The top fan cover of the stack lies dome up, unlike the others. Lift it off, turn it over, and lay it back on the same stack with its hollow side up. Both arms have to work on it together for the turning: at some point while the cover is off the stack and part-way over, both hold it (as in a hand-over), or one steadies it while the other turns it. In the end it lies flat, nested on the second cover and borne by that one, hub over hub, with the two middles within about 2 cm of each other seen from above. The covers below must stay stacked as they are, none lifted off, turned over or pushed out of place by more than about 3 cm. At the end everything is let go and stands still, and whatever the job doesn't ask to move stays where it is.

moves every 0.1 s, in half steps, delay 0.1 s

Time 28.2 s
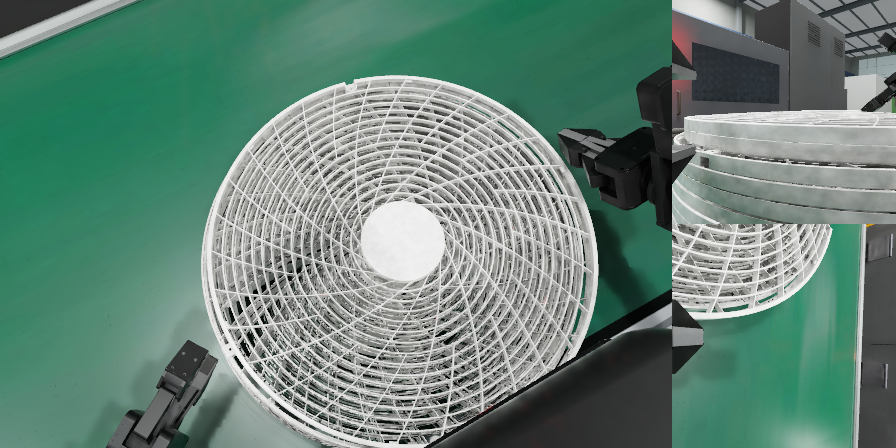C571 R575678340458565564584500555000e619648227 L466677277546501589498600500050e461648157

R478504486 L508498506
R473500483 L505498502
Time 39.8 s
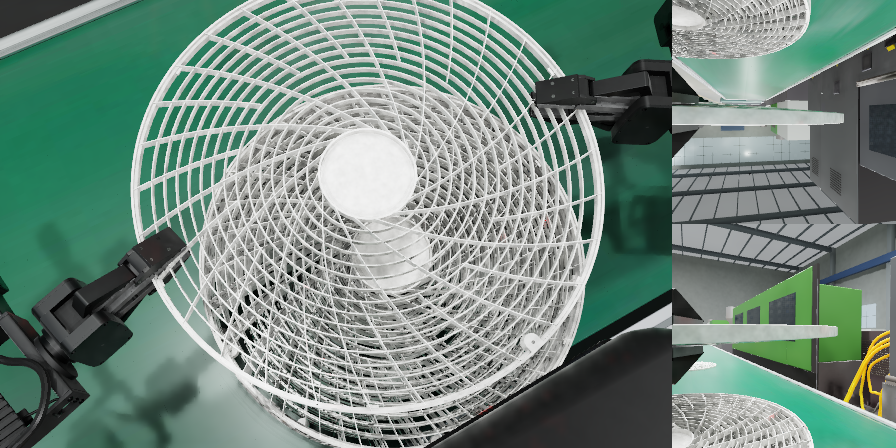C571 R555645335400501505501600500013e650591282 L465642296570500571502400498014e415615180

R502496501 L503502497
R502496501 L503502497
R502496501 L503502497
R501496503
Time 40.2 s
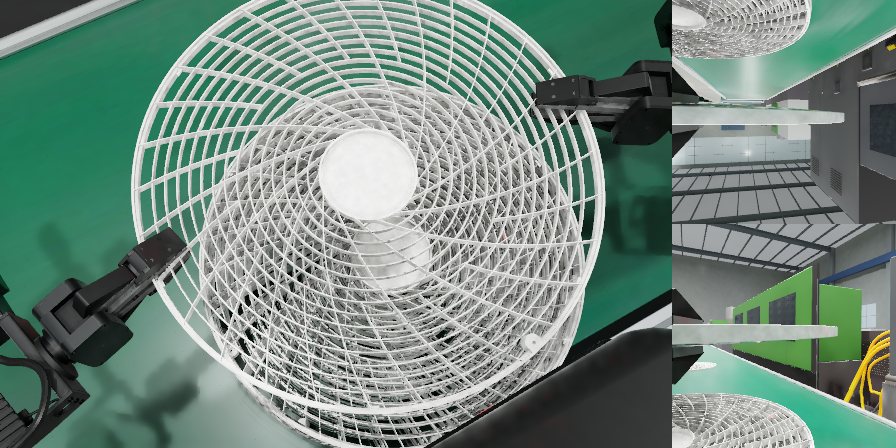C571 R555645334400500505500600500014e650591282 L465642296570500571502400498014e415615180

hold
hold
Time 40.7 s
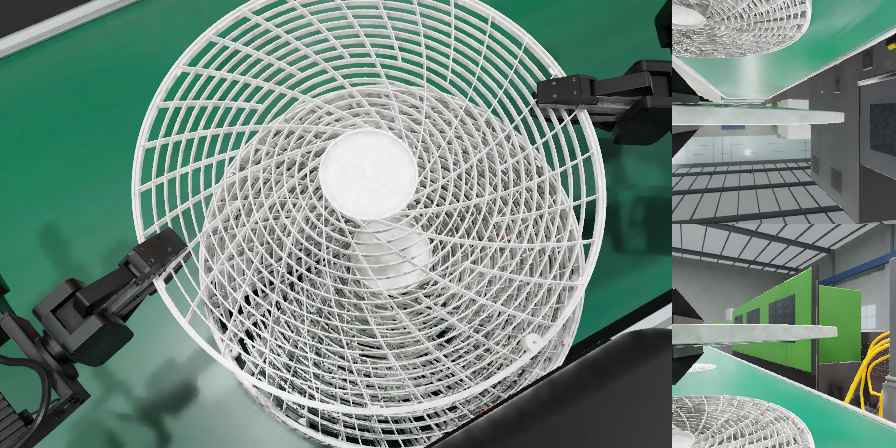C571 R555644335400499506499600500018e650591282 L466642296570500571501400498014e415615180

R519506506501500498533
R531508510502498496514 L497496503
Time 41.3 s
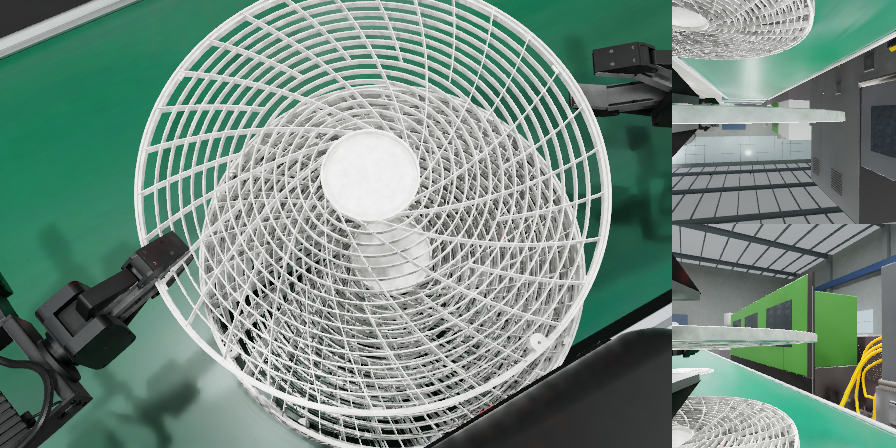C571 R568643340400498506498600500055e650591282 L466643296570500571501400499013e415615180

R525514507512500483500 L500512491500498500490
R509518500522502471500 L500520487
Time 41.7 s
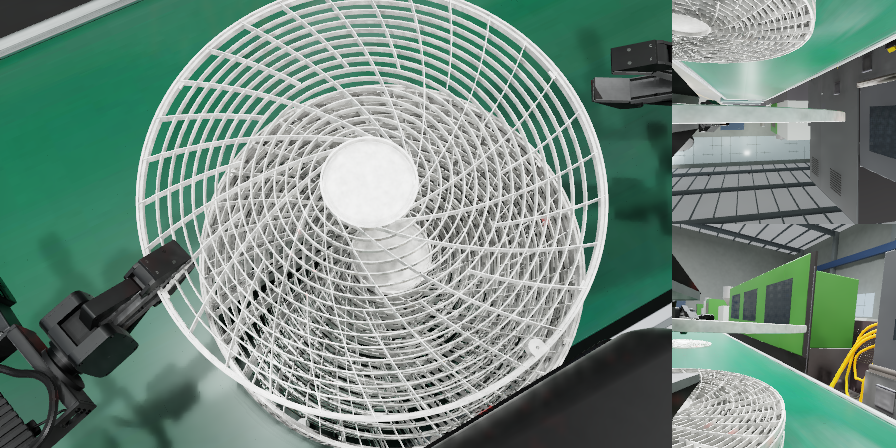C571 R573646342401512508513599511049e652592276 L466646294569500572501400499013e415615179

R502518496543506454460 L504540471500498500490
R502524496540506455476 L504542471500496500490
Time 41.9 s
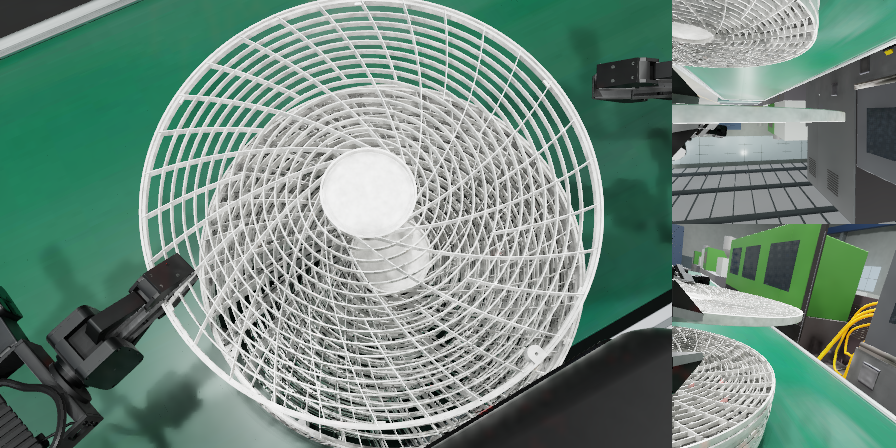C571 R573649342406532515535589528010e655594267 L466651291568500573502400498013e416615177

R502534495539506454491 L505546469
R502540495542506451500 L506546468498496499490
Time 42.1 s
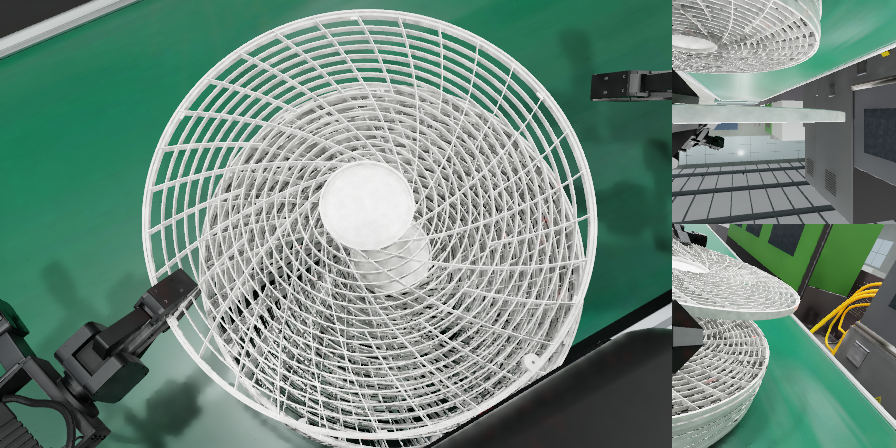C571 R574651342411541521546581536000e657595262 L466654289568500574501400498013e416616175

R503546493542506451500 L502546468
R504552491540506450500 L504546467498496499490
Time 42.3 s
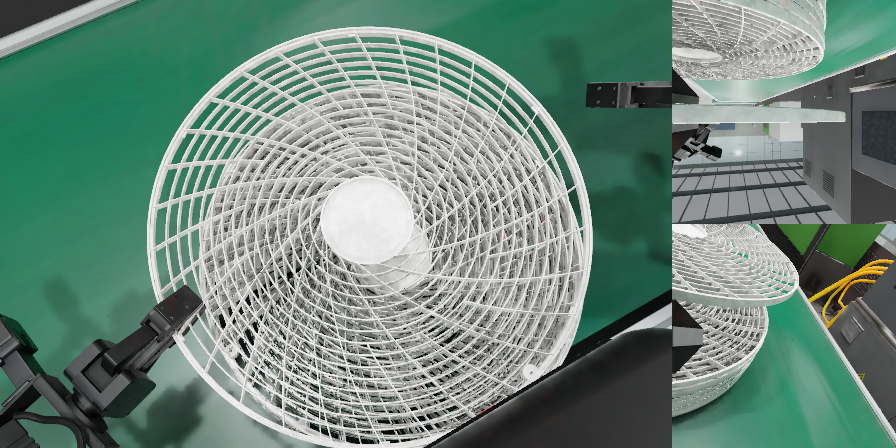C571 R574655342421552531561564547000e657596257 L467659285567500575501400498012e417616174

R502554490538506451500 L503546470
R501552489536506455500 L502544472
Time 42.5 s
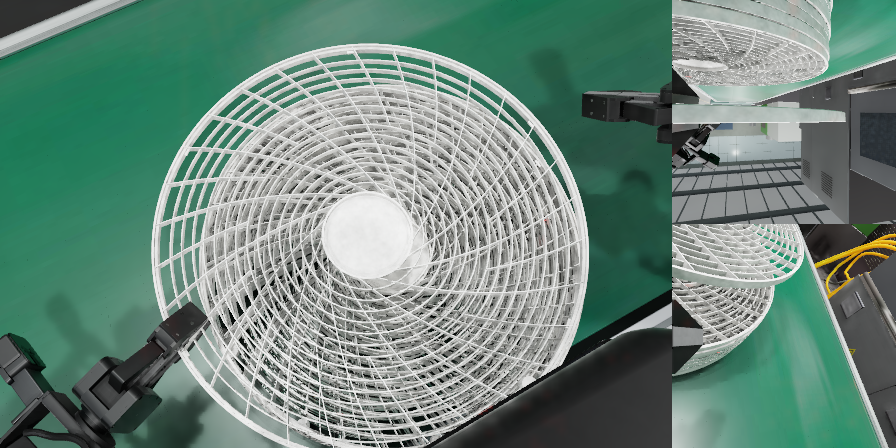C571 R575660342432561542572544553000e658597254 L467663282566500575501400499012e417617172

R501550489531504461500 L502538477500496500490
R501546487527504464500 L503532479
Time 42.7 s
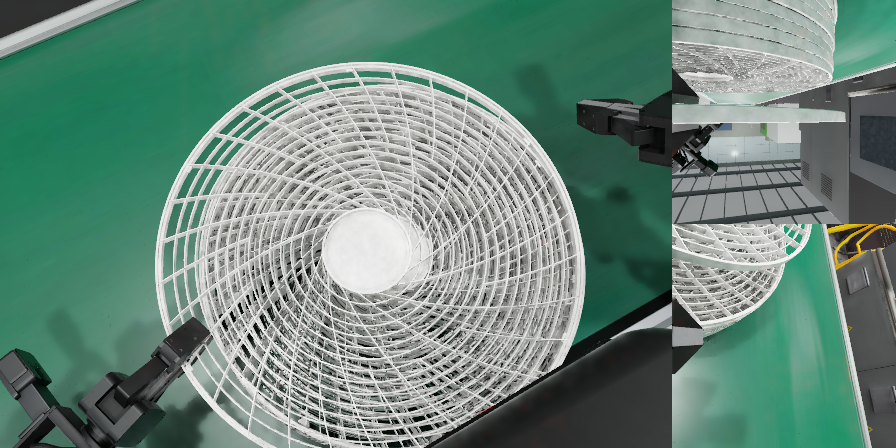C571 R575665342443564552579525556000e658597253 L467667280565500576501400499012e418617171

R500536491522502471500 L504526482
R496528489516500479500 L503520488
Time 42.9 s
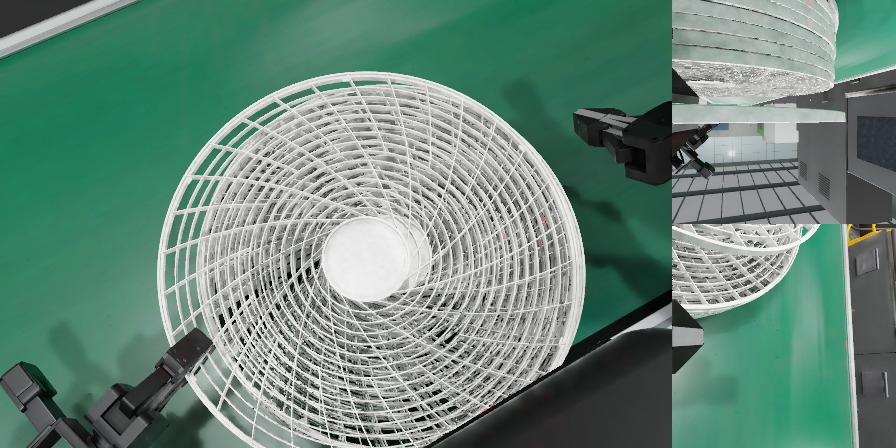C571 R576669341452565559582509556000e658598253 L467670278564500577501400499012e419618171

R500516496509502489500 L502508496
R500508496
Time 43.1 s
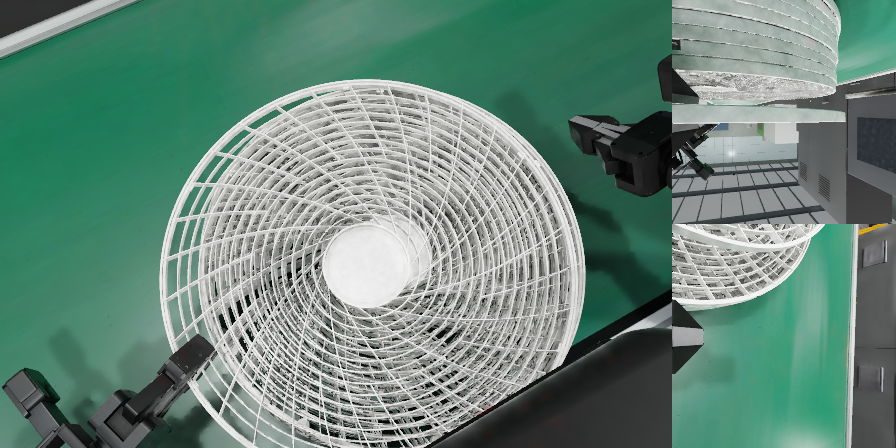C571 R575672340456565562583502556000e657598255 L468672276564500577501400499012e419619171

Le505506494
R503500503 Le505506494
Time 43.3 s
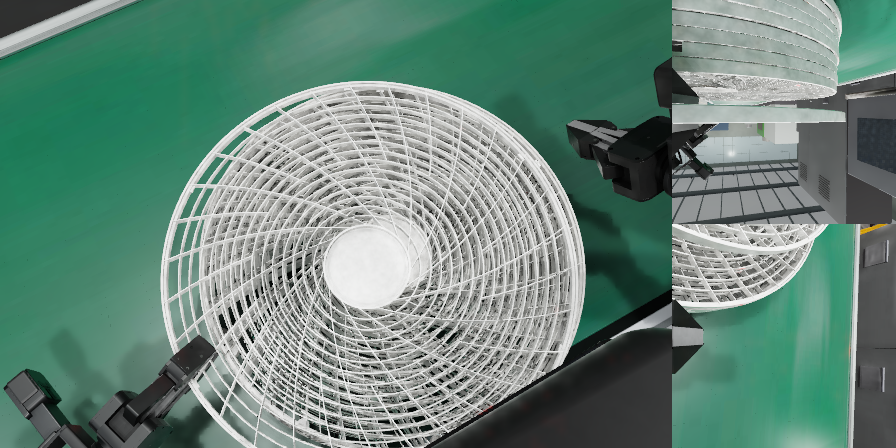C571 R575672340456565562583502556000e657598255 L468672276564500577501400499012e419619170

R503500503
R503500503
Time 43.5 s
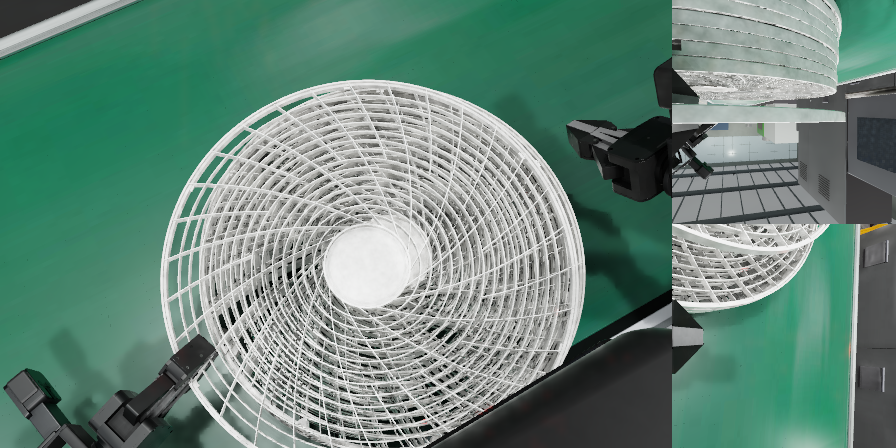C571 R575672340456565562583501556000e657598255 L468672276564500577501400499012e420619170

hold
hold
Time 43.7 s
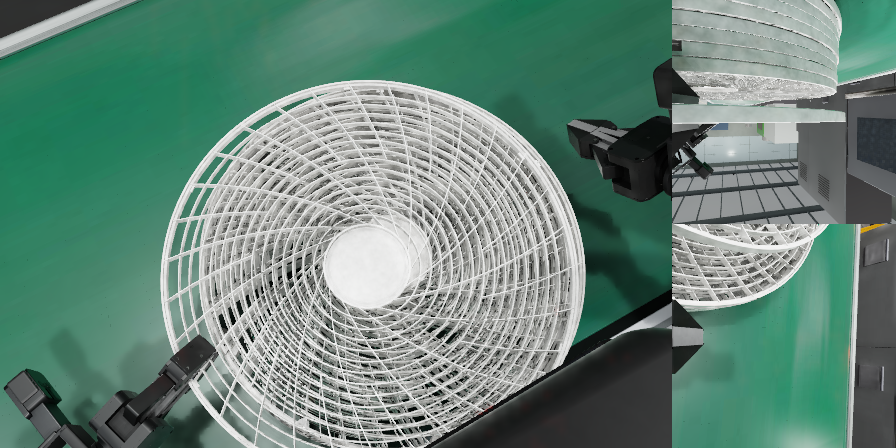C571 R576672340457565563583501556000e657598255 L468672277564500577501400499012e420619170

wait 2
R496506498 L493512501
R493512497 L488522503
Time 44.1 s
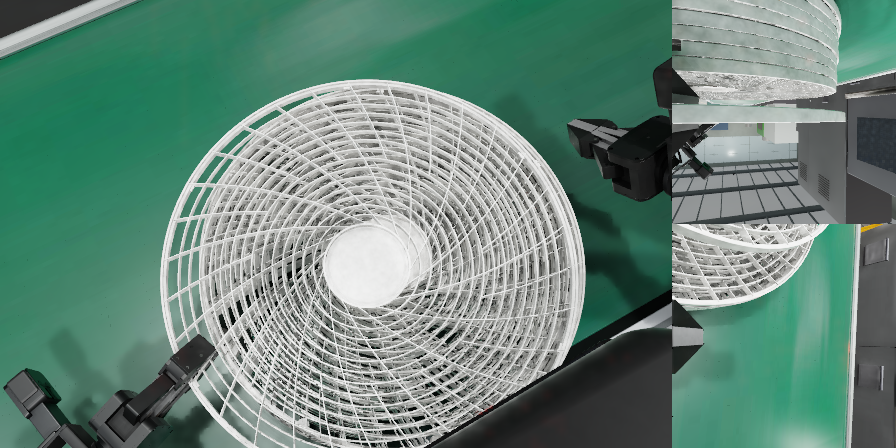C571 R576672340457565563583501556000e657598255 L468673277564500577501400499012e420620170

R489520495 L488524508
R487524494 L490522508
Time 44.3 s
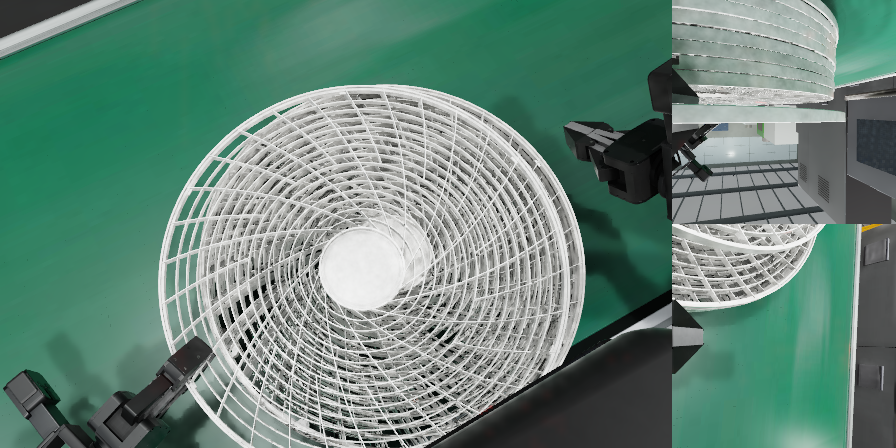C571 R574674340457565563583500556000e657598257 L466676277564500577501400499012e420622171

R487526494 L493514506500498500516
R487526494 L497508503500498500516
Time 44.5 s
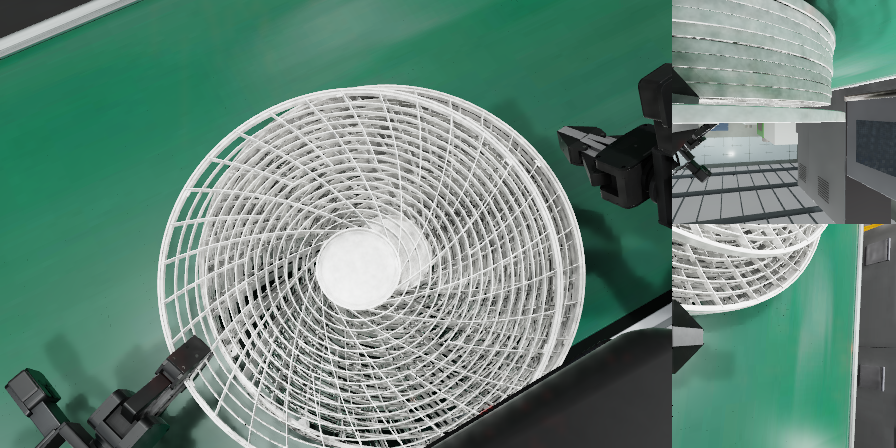C571 R573676340457565563583500556000e657599258 L465677277564500577501400499013e421623172

R487520494 L495504498500500500513
R488516492 L491506491
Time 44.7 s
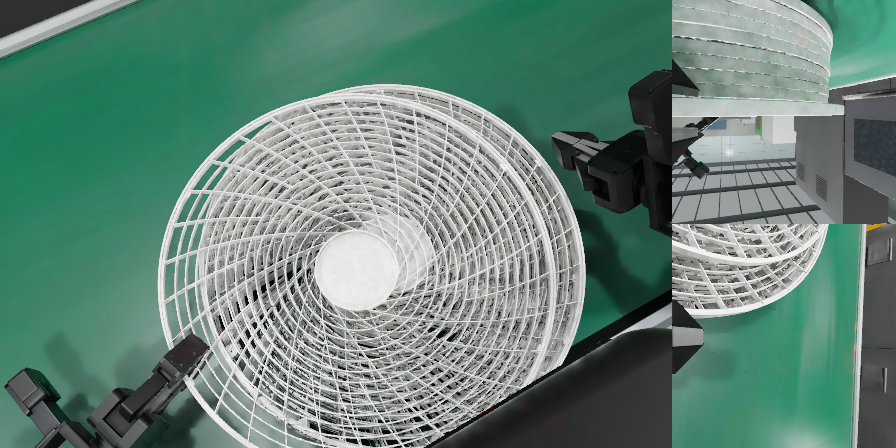C571 R572678339457565563583500556000e656599260 L465677278564499577501400498025e421623172

R491512496 L472506479
R494508495 L456506467
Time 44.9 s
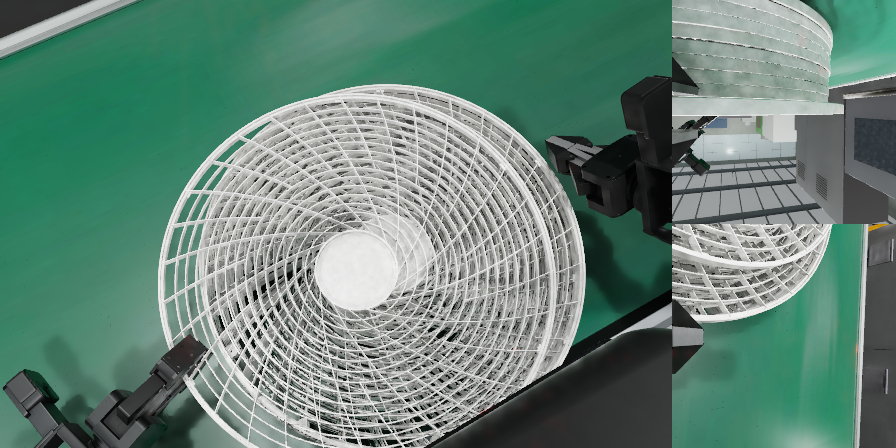C571 R571680338457565563583501556000e656600262 L464677277564499577500400498027e421623172

R495504498 L451510462
R495502498 L455510464
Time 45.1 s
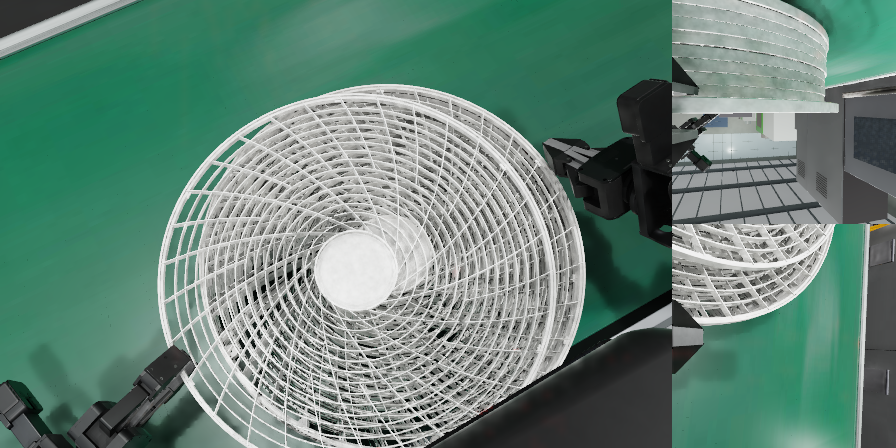C571 R570680338457565563583500556000e656600263 L459677274564498577500400498027e420620171

L471514478497500501473
L485516489497500501473
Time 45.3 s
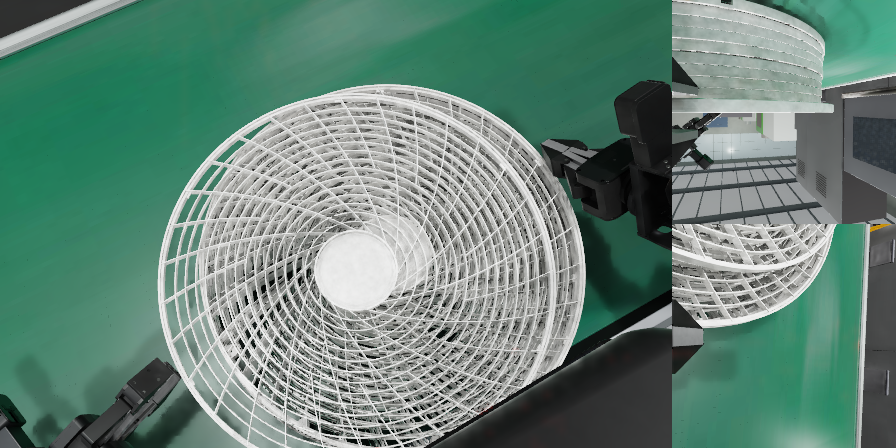C571 R570680338457565563583500556000e655600263 L456678271564499577500400498021e419619170

L501512498499500502484
L505510502
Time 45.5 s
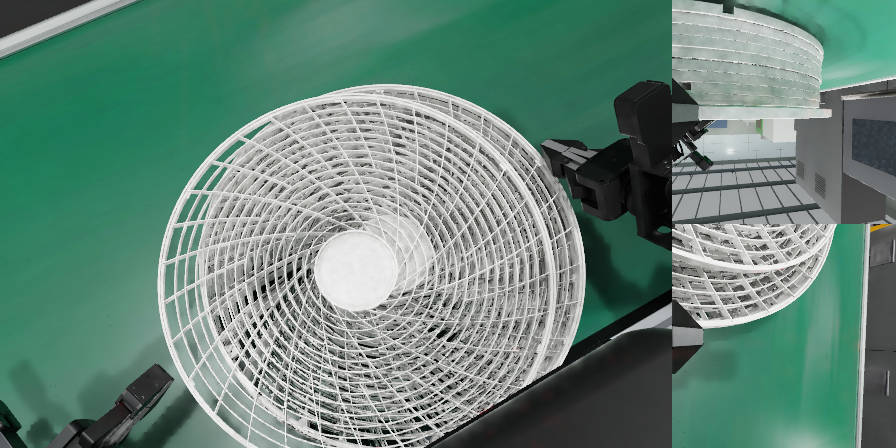C571 R570680338457565563583500556000e655600263 L455679270564499577500400498000e419619170

L516506507
L524506511
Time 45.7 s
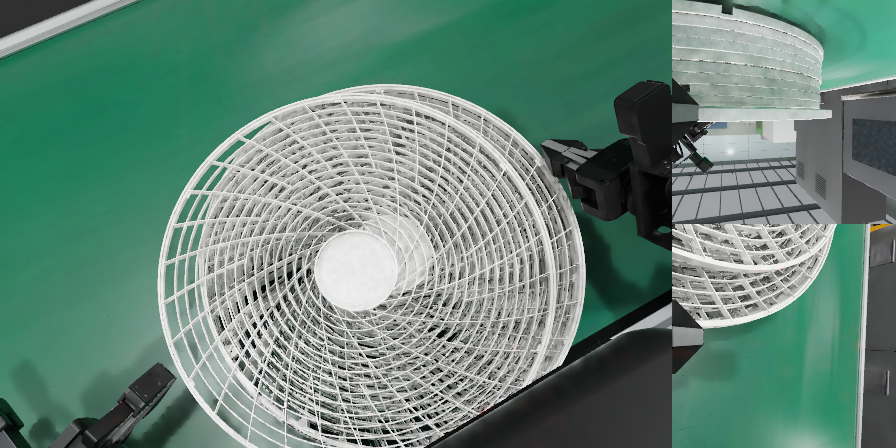C571 R570680338457565563583500556000e655600263 L456680271564500577501400499000e420620171

L529502513
L531504514
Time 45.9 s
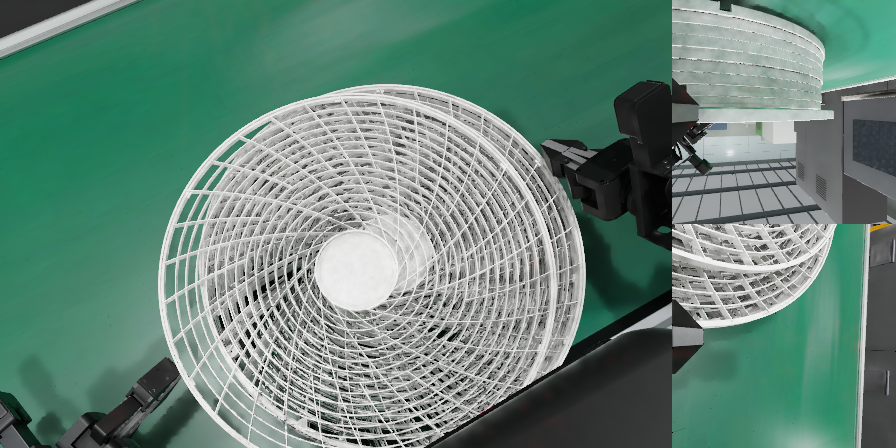C571 R570680338457565563583500556000e655600263 L458680272564500577501400498000e420621171

L533502515
L535502516
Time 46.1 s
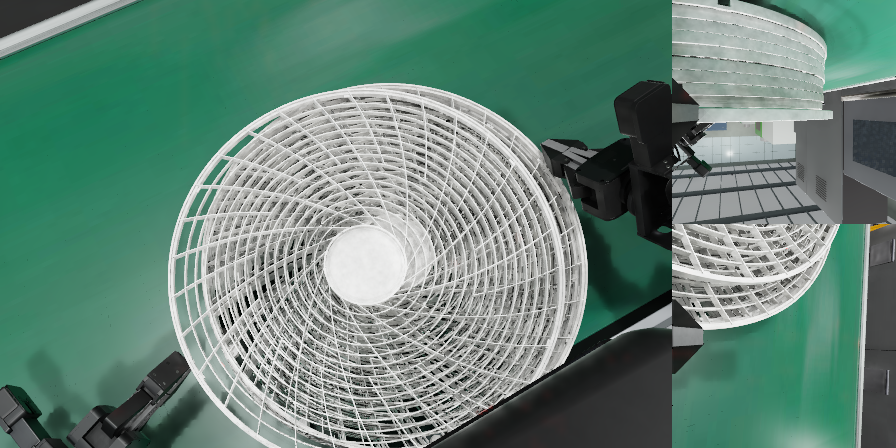C571 R570680338457565563583500556000e655600263 L460680274564500577501400498000e420622171

L532502512e514520498
L530502511e514520498
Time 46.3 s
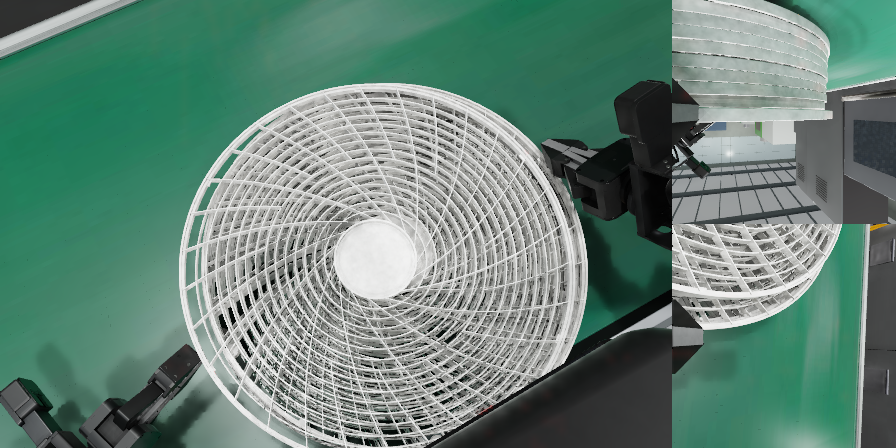C571 R570680338457565563583500556000e655600263 L463680276564500577502400498000e421623172

L523504508
L518504504
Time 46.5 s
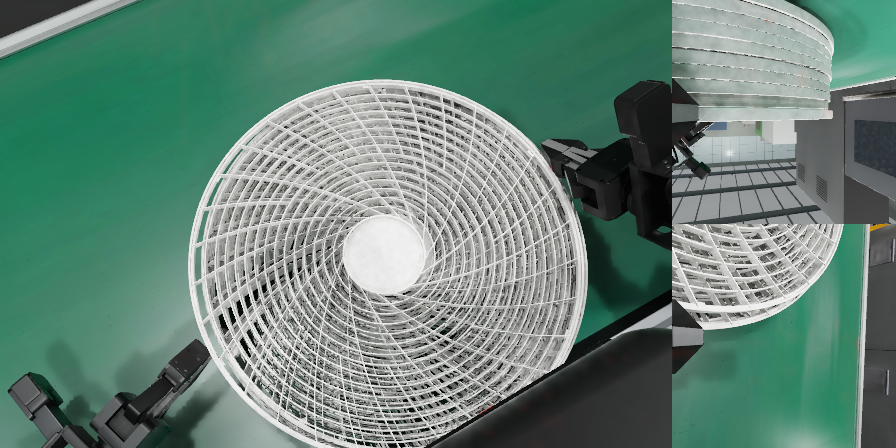C571 R570680338457565563583500556000e655600263 L466680277564499577501400498000e422625171

L511504501
L505504498
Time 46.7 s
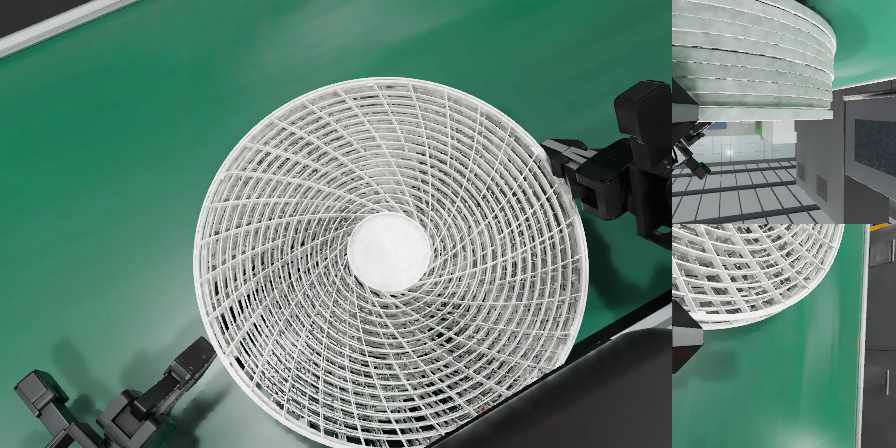C571 R570680338457565563583500556000e655600263 L467680278564499577501400498000e423626172

L503504497
L503504497
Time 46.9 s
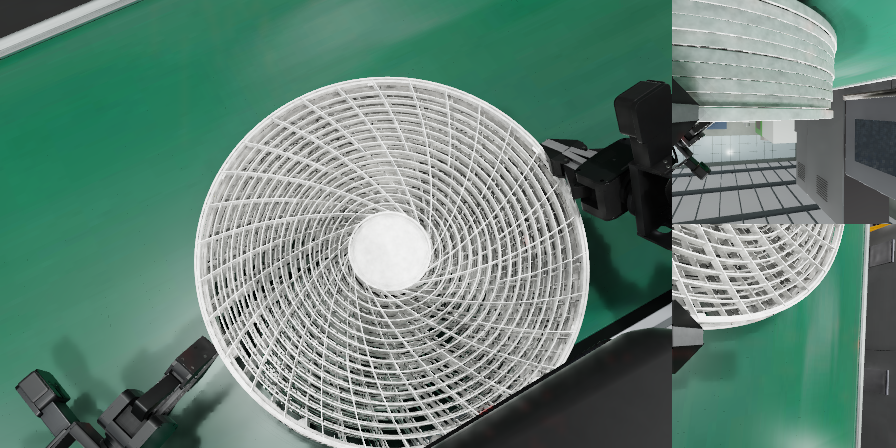C571 R570680338457565563583500556000e655600263 L467680278564499577501400498000e423626172

L503504497
L503504499
L503504499
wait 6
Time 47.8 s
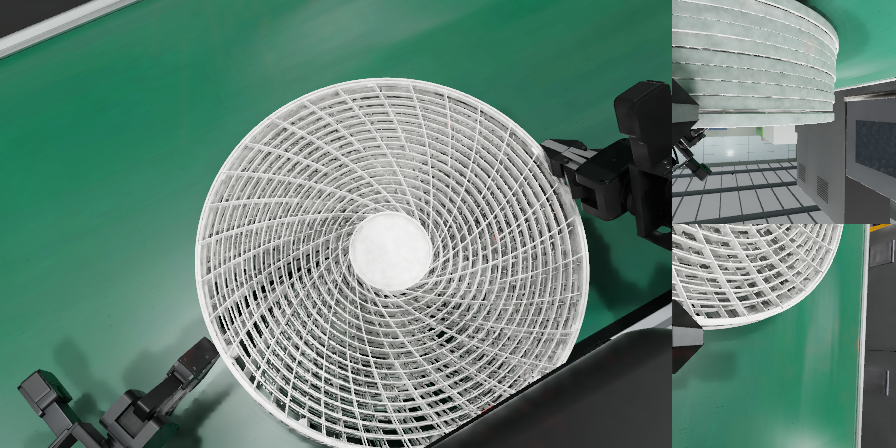C571 R570680338457565563583501556000e656600263 L467680278564500577501400499000e423626172

hold
R507496503 L492496494
R515492507 L483494490
R523484513 L468490483
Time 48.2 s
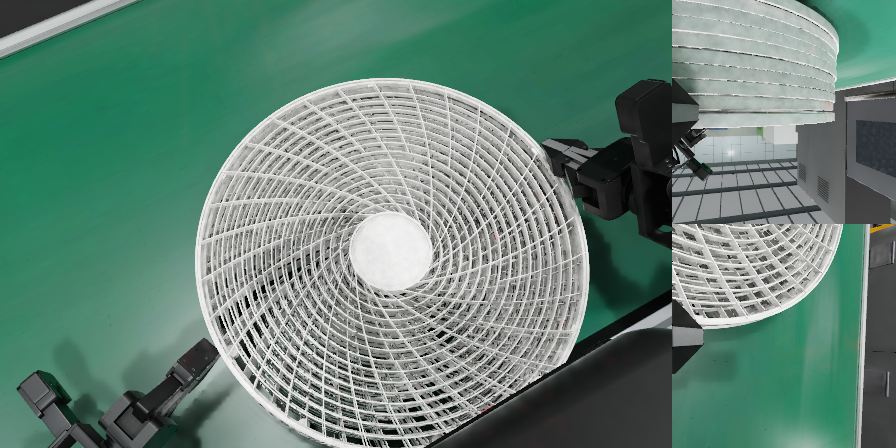C571 R571680338457565563582501557000e656600262 L467680277564500577501400499000e423625171

R526476516 L459488479
R527460517501500498540 L454480475499498502540
